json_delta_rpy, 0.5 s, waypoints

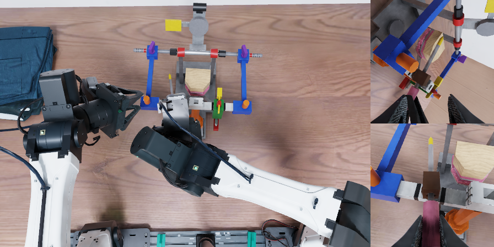R 284 77 203, 81 8 -58, 12 -99 4, 13. L 304 163 250, 52 -64 -57, 56 -24 79, 35. Camera 22 55 891, 33 0 -94, -1 -100 0

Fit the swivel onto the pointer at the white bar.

{"right": {"position": {"x": 11.0, "y": -7.1, "z": 3.8}, "rotation": {"roll": 2.9, "pitch": -0.6, "yaw": -5.0}, "grip": 0.00}, "left": {"position": {"x": -0.1, "y": -0.1, "z": -0.3}}}
